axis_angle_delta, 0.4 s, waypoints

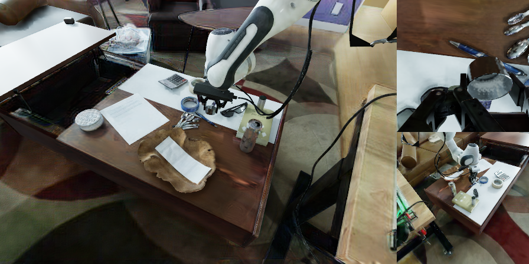R 646 -65 70, 0 1 -100, 95 32 0, 53. Camera 331 504 673, 36 -54 -76, -81 -59 4

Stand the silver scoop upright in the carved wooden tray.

position: -2.4 7.9 5.5; rotation: -0.65 0.51 -0.56 0.3; gripper: 1.3
